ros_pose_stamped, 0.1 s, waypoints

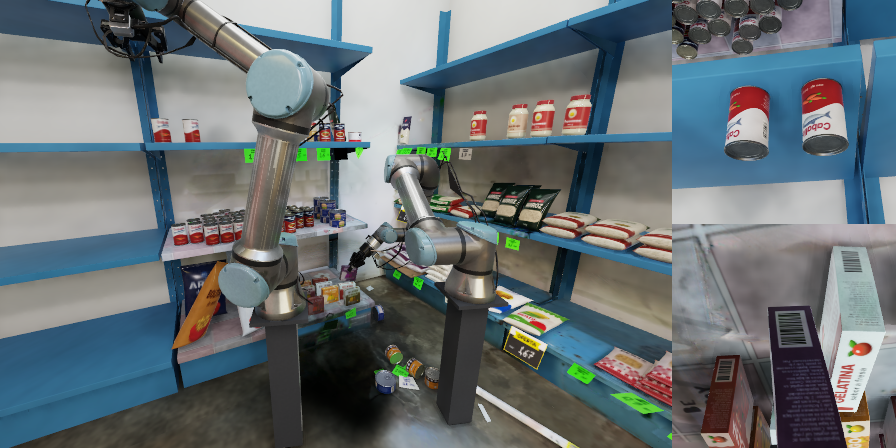R 630 -15 158, -9 72 -69, -99 -14 -2, 18. L 199 656 1051, 84 14 -53, -17 99 0, 66. Camera -771 231 794, 96 -12 -26, -13 -99 -1
right_pose: {position: {x: 0.6301, y: -0.0150, z: 0.1583}, orientation: {x: -0.697, y: 0.600, z: 0.290, w: 0.263}}
right_gripper: {position: 0.0177}
left_pose: {position: {x: 0.1985, y: 0.6561, z: 1.0507}, orientation: {x: -0.074, y: 0.871, z: 0.040, w: 0.484}}
left_gripper: {position: 0.0663}

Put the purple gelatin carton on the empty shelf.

right_pose: {position: {x: 0.6307, y: -0.0149, z: 0.1617}, orientation: {x: -0.696, y: 0.600, z: 0.291, w: 0.266}}
right_gripper: {position: 0.0171}
left_pose: {position: {x: 0.1986, y: 0.6562, z: 1.0506}, orientation: {x: -0.075, y: 0.872, z: 0.041, w: 0.483}}
left_gripper: {position: 0.0664}
